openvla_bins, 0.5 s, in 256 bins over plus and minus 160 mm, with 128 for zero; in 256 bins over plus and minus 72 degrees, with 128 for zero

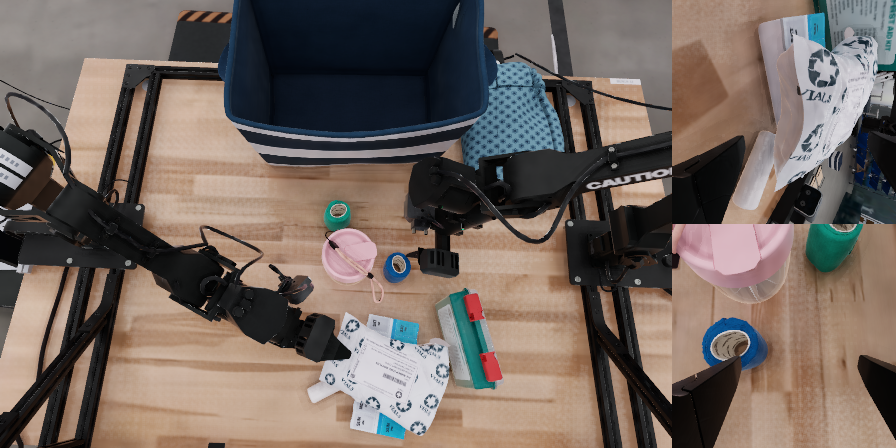R 134 13 753, -46 26 85, 6 -94 33, 80. L -10 198 692, 77 49 42, 51 -7 -86, 80. Camera 797, 0 -32 -95

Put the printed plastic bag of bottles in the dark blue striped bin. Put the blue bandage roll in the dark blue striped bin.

122 150 121 128 128 128 255 137 131 125 128 128 128 255
